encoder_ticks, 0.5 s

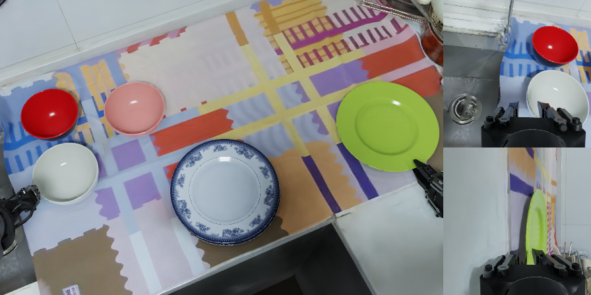R joints -18 2 -95 92 3 -4 60, 357 -535 16, 93 0 -36, 36 0 93, 25. L joints -10 -31 62 -97 -118 23 -37, 585 230 90, 57 -17 -80, 0 -98 21, 34. Camera 132 12 1004, 39 -16 -90, -39 -92 0
1843,2069,970,3091,2079,2000,2727,25,1930,1692,2755,943,708,2312,1627,34

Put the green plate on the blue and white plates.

1864,2085,990,3075,2088,2007,2690,0,1930,1692,2755,943,708,2312,1627,34
